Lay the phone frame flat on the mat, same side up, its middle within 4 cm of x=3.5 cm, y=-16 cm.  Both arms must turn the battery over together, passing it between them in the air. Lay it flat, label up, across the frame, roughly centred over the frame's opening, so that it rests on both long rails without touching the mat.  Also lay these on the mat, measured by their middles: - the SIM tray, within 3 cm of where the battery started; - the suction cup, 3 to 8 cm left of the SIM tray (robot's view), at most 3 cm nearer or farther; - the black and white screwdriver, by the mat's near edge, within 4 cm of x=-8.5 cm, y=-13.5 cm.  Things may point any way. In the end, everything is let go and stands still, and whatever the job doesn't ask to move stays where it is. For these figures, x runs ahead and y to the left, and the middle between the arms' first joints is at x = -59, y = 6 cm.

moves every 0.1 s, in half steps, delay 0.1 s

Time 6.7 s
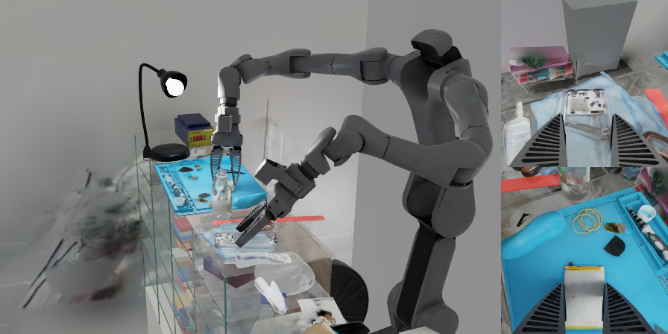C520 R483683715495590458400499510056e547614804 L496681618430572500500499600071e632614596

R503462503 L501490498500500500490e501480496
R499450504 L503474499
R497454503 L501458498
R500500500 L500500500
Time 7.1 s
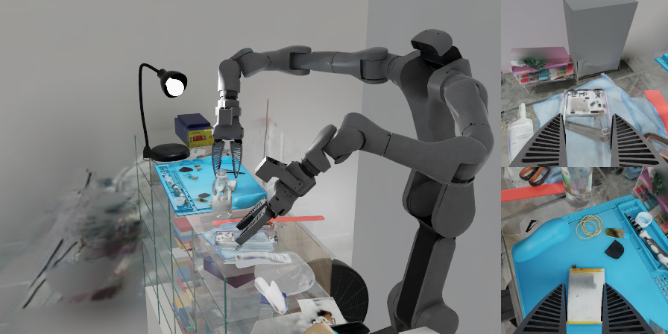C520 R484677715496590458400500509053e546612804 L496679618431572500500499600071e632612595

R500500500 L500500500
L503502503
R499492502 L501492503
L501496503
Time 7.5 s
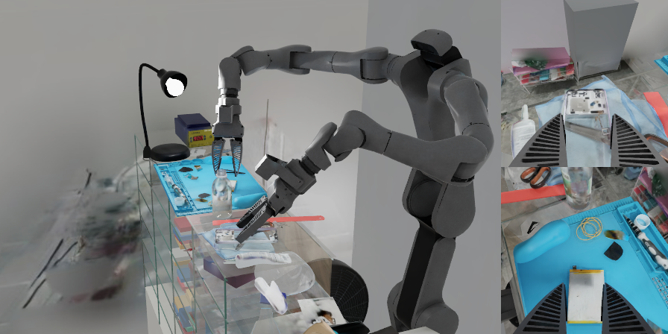C520 R484676714495591458400499509053e546611803 L496678617430572500499500600071e632611595

hold
hold
hold
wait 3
R498504499498500499523
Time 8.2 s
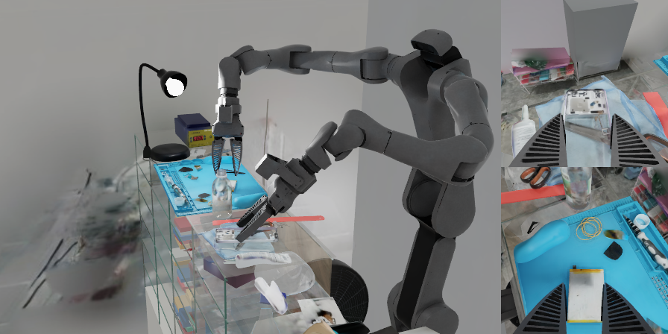C520 R484676715495591458400500510053e546611803 L496677617430572500500500600071e632611595

R496508500498500499523
R496512499500500500513
R498514499
R498516499
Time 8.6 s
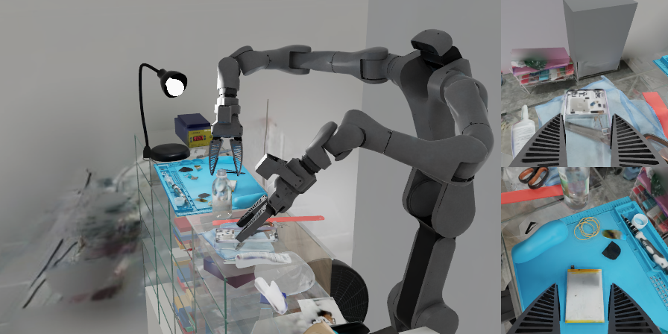C520 R483676715495590458401500510075e546611803 L496677618430572500500500600071e632611595

R499518502
R500518500
R500514500e503494508
R502516501e503494508
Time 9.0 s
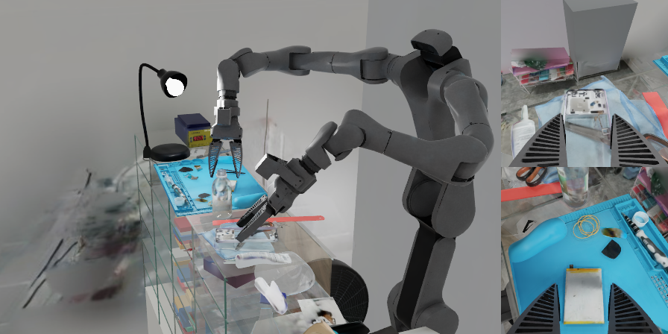C520 R483679715496591458401500510075e546612803 L496677618430572500500500600071e632611595

R497504497
R499510497
R503510497
R505514498
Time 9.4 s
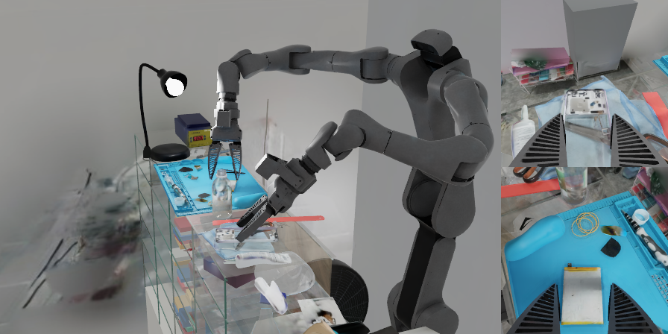C520 R482680715495591458401499510075e546611804 L496677618430572500500500600071e632611595

R505518498
R505518498
R505518498
R505518498
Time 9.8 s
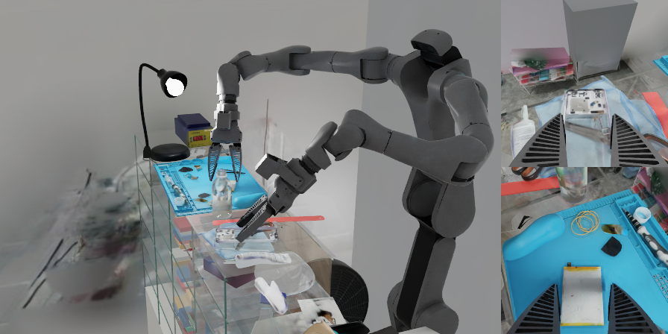C520 R482681715494591458401499510075e547612804 L496677618430572500500500600071e632611595

R505516498
R505514498
R505512498
R505512498
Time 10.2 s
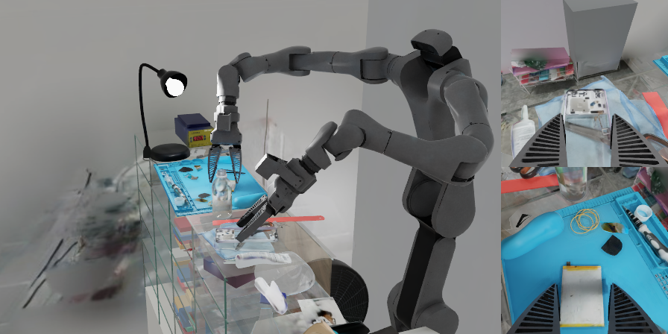C520 R482683715495591458401499510075e547613804 L496677618430572500500500600071e632611595

R505512498
R507512498
R507510498
R505510498
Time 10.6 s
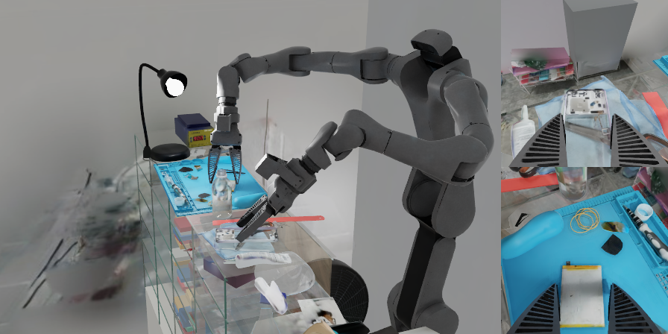C520 R482683715495591458401499511075e547613804 L496677618430572500500500600071e632611595

R505510498
R505512498
R504508500
R503506499
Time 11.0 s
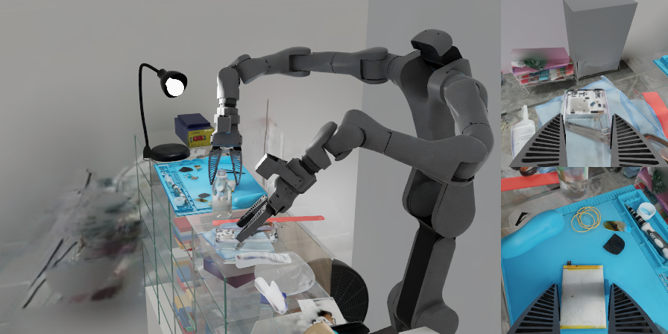C520 R482684715495591458401499510075e547613804 L496677618430572500500500600071e632611595

R503506499
R503506499
R503504499
R503504499
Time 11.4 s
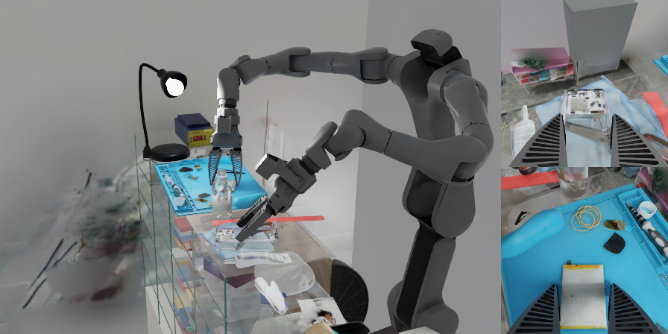C520 R482685715495591458401499510075e547613804 L496677618430572500500500600071e632611595

R500500500
hold
R502498501
R502498501
hold
R502498501500500500477
R502498501500500500477
R502498501500500500490
R502500501500500500492
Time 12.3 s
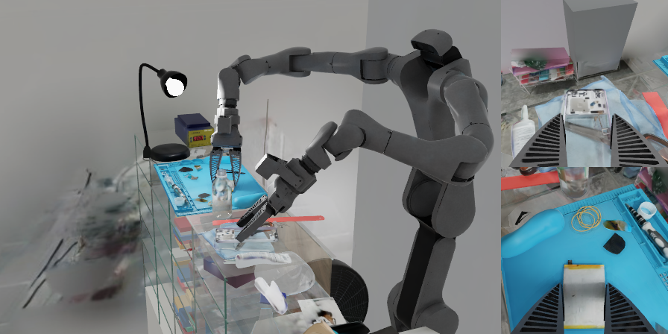C520 R482685715495591458401499510061e547613804 L496677618430572500500500600071e632611595

R502500501500500500492
R500500500500500500492
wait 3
R500500500
R500486500 L500492500
R500474500 L500484500
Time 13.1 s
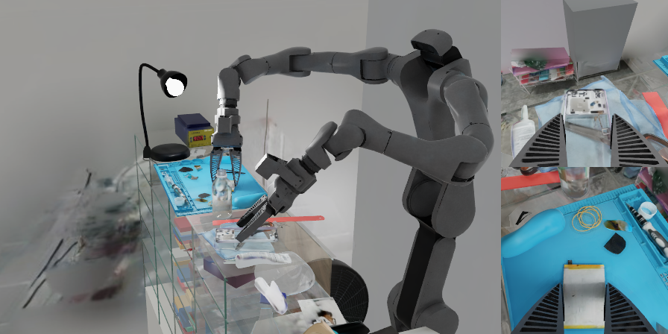C520 R483684715495591458401499510061e547613804 L496677618430572500500499600071e632611595

R500456500 L497474497e494476498
R497446501 L497470497e492472499
R495450502 L493464491
R494460500 L494470493
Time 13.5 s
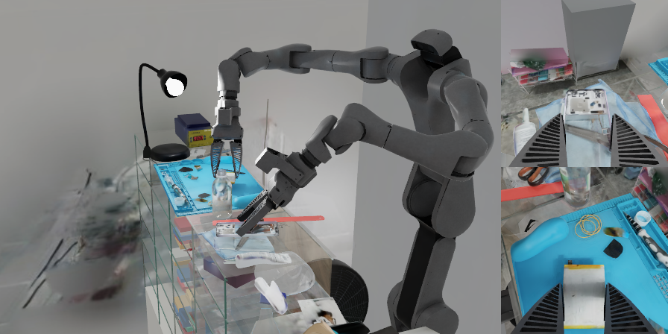C520 R483677715496590458401500510061e546610804 L496673618431572501500499600071e632608595

R496478500 L499488497
R496490500
R497498503
R497498503
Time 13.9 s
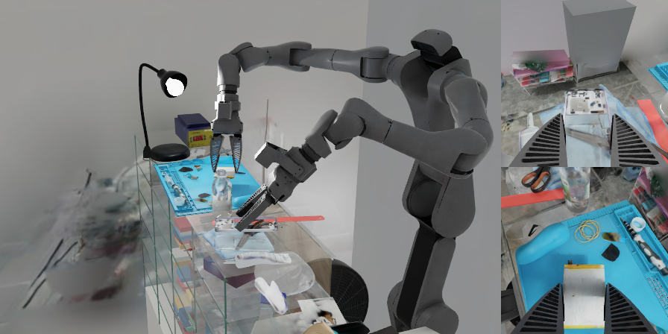C520 R483673715495590458400499510061e546608804 L496670618430572500500500600071e632606595

R497498503
R497498503
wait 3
R503496503500502500490 L509500514501506498490
R506494507500506500490 L519500529501512498490
R509490510498508499490 L531496546500522500490
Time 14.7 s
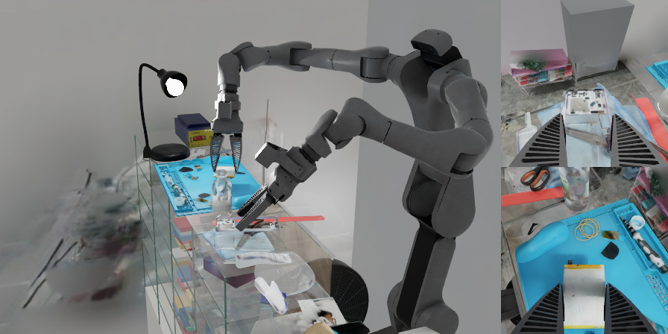C520 R483673716495591458401499511061e546608804 L497670620431572503503499600071e632606595

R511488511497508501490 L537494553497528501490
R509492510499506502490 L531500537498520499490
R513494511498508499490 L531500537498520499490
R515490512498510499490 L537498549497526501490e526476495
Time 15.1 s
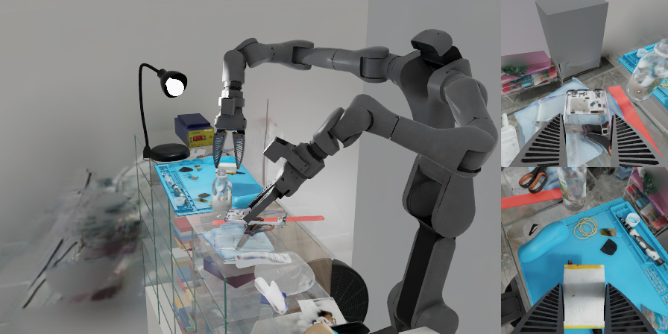C520 R485670718492590458401499516061e548608807 L504669630432572514519499598071e636605594

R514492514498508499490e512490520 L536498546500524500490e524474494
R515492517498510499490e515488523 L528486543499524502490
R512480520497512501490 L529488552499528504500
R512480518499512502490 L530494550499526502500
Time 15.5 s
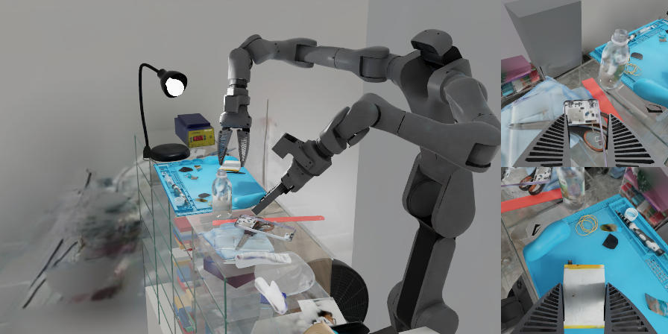C520 R489668722489590458403500524061e551606812 L512669643437572528540499592059e640601593

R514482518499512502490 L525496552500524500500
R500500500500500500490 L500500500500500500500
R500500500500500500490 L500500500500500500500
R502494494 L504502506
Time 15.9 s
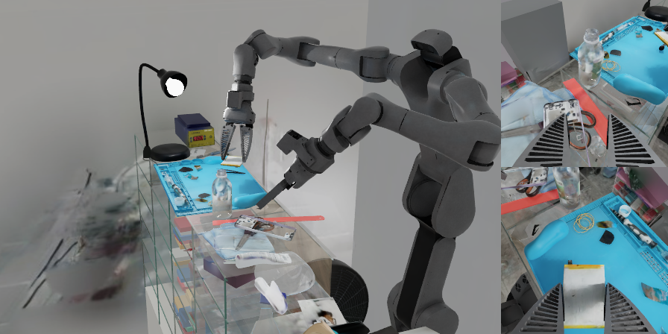C520 R489667724487590458404499527061e552606814 L515668647439572533546498589059e641600593

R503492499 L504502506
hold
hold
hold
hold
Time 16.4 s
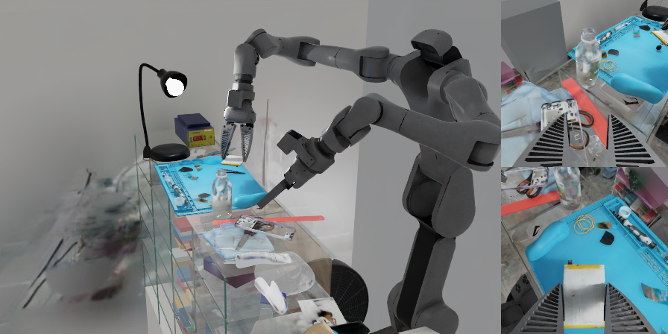C520 R490666724487590458404499528061e552606814 L515668648440572534547498588059e641600593

hold
hold
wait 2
L502504490499496504525
L501508481498492506525
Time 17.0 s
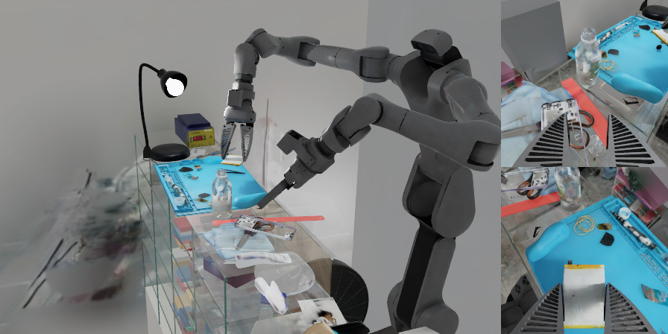C520 R490665723487590458404499528061e552605814 L515669647439572533547499588065e641600593

L502512473500488511514
L503512469499486513500
L507514477499488508500
L505510481500490506500
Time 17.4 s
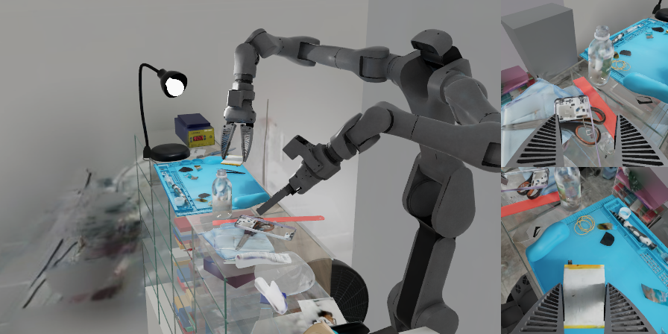C520 R490666723487590458404499528061e552606814 L515671642432568527540504592083e648601592

L503506482500492506500
L503508482500492506500
L501506485500492506500e521514502
L502504490500494504500e516516502
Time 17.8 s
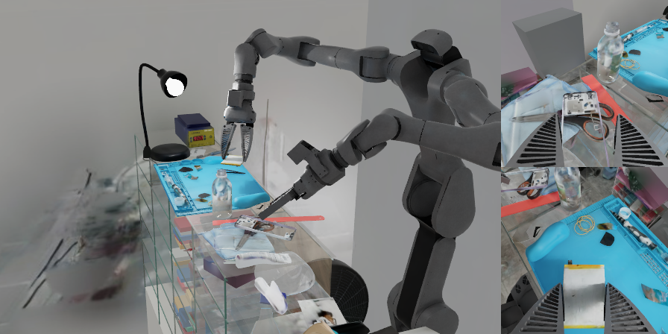C520 R490666723487590458404499528061e552606814 L515670637426564521533508594083e653601592

L508522495502496501500
L503512493501494503500
L499504487500494506500
L501502492500496504500
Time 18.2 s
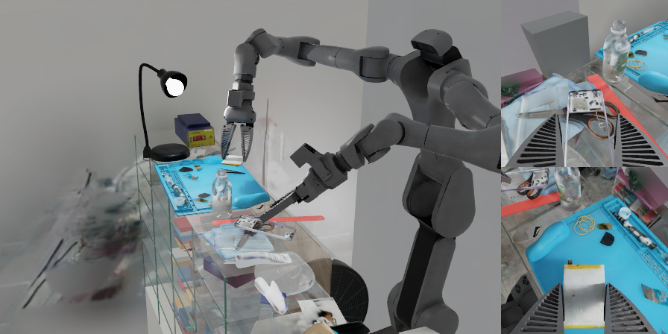C520 R490666723487590458404499528061e552606814 L516673636425563519531508595083e655602593

L501502492
L498498495e504508501
L497496497
L503508499
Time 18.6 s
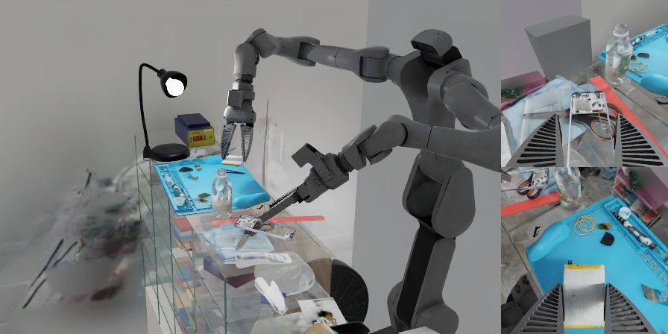C520 R490666723487590458404499528061e552606814 L516673636424562518530508595083e657602593

L503506499
hold
hold
hold
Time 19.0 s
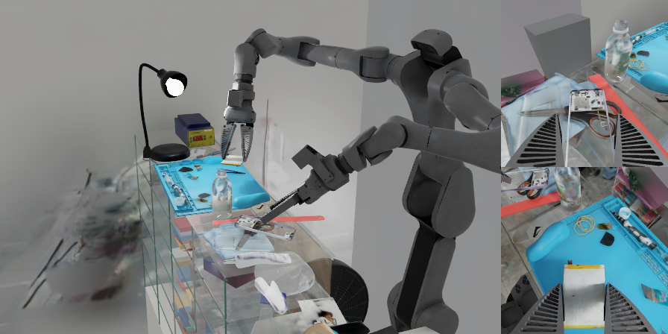C520 R490666723487590458404499528061e552606814 L516674636424563518530508595083e657603593

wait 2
L493508502503498499500
L488516504504498500500
L488524510505500498500
L486526509505502498500
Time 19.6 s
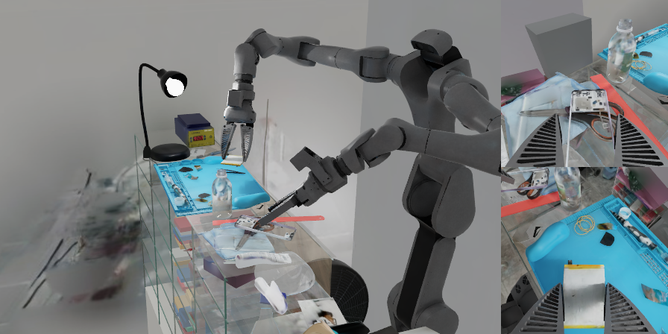C520 R490666723487590458404499528061e552606814 L514675635424562518528506596083e655605593

L493522508
L498518506e497528503
L500514504e499528502
L509528510
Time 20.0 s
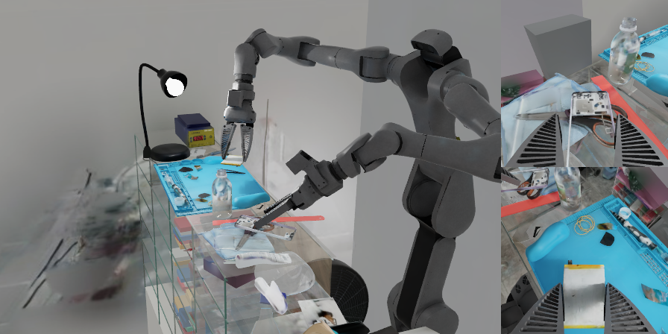C520 R490666723487590458404499528061e552606814 L512678636424562520529505596083e654608593

L508520507
L503508503
L501504503
L501504503e499518502
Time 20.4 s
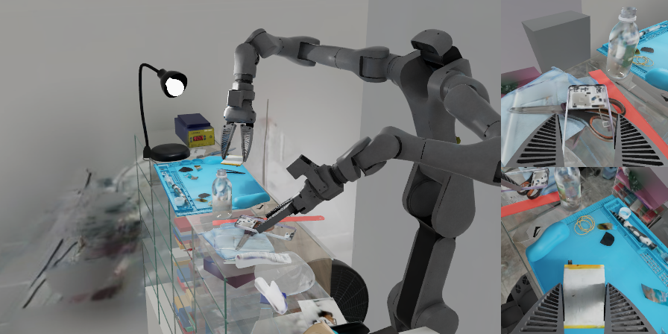C520 R490666723487590458404499528061e552606814 L513680636425563520529504596083e654610593

L499502502501500498476e499518502
L508516507501500496476
L504508506501500498490
L504504506
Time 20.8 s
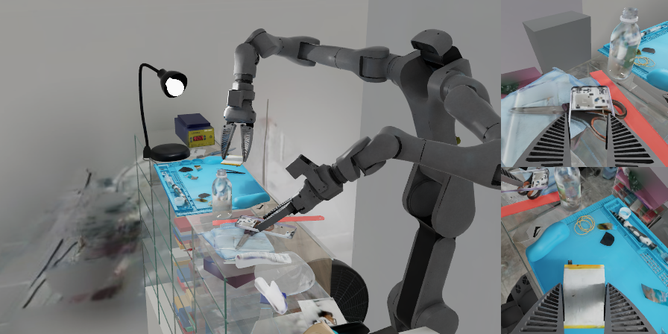C520 R490666723487590458404499528061e552606814 L513680636424563519529505596057e654612593

L502502505
L502502505
L501502503
hold
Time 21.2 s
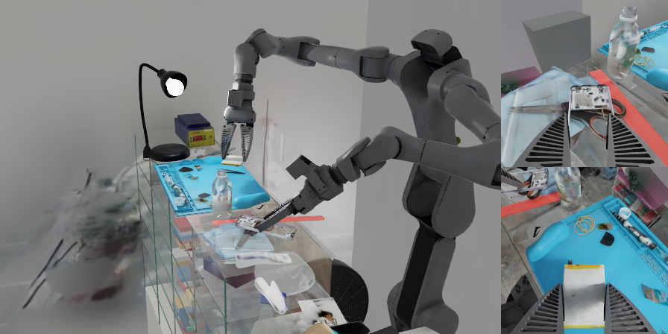C520 R490666723487590458404499528061e552606814 L513681636425563520529504596058e654613593

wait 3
L500488500
L500476500e501514503
L500460500500502496500e489512500
L507468509501506487500
L502458507501508487500
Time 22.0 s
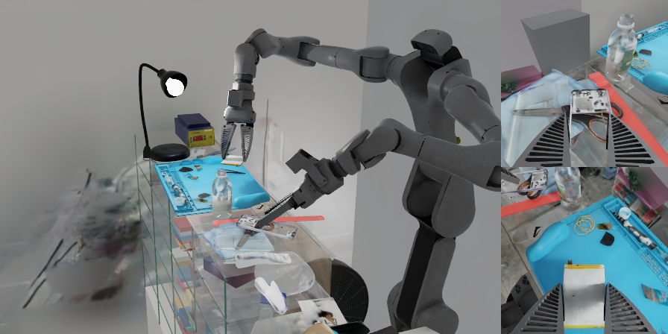C520 R490666723487590458404499528061e552606814 L514676637427565521530503595058e652613593

L499454504499508487500
L499464504500508489500
L496466505500506494500
L495482496e485470499
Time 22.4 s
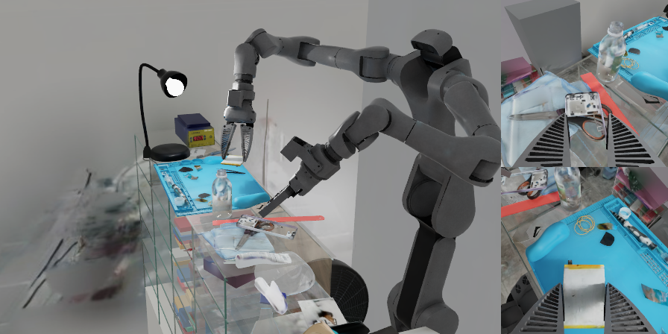C520 R490666723487590458404499528061e552606814 L515670638435572525535500593058e645611593

L494490498e494474498
L491484490
L494490493
L497498497
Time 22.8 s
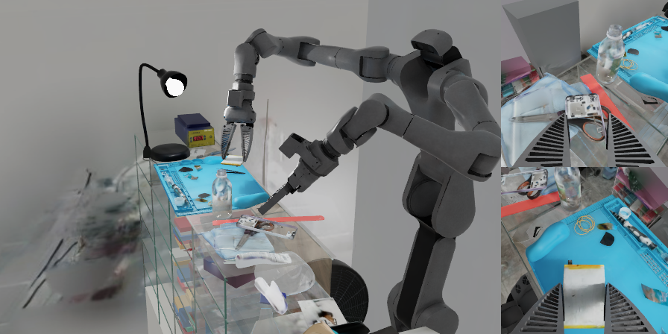C520 R490666723487590458404499528061e552606814 L515669638436572525536500593058e643607593

L497498497
hold
hold
hold
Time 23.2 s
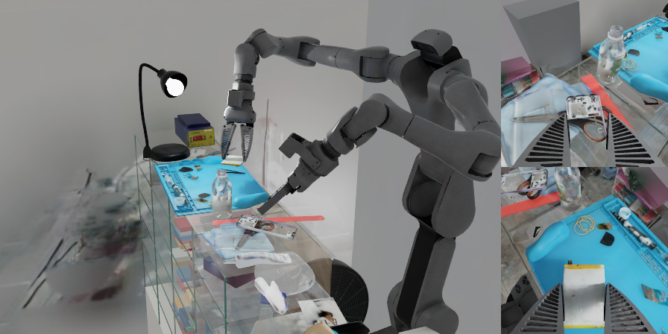C520 R490666723487590458404499528061e552606814 L514668638435572525536500593058e644608593

hold
L497510501500498504525
L496522500501494509525
L495538502500492511514
L496544505502492511500
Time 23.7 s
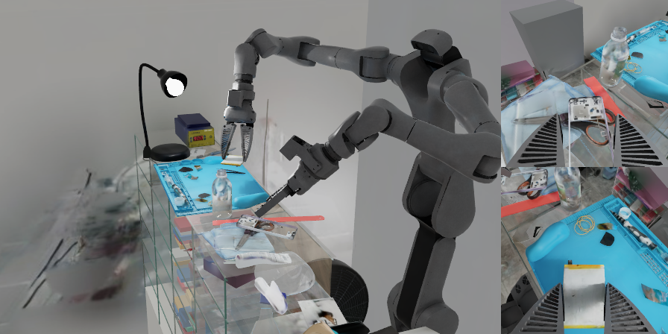C520 R490666723487590458404499528061e552606814 L513671638430568523533502595082e647609593

L500534504501494509500
L500530500502494507500
L497524501501494509500
L498520499500496506500
